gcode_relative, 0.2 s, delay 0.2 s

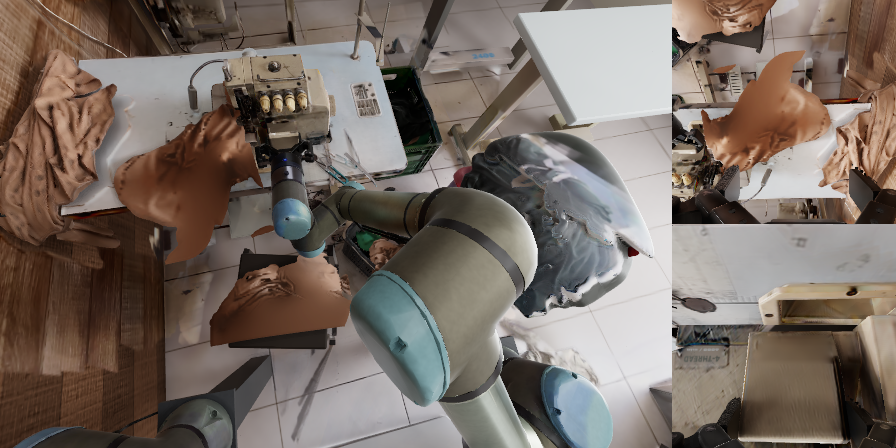R 677 94 87, 93 2 -38, -3 100 0, 83. L 373 412 436, 49 0 -87, 0 100 0, 88. Camera 229 64 702, 29 -12 -95, -15 -99 8

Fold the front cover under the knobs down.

T1 G91 G1 X2.0 Y0.8 Z16.8 A-0.2 B4.8 C0.0 S87.6
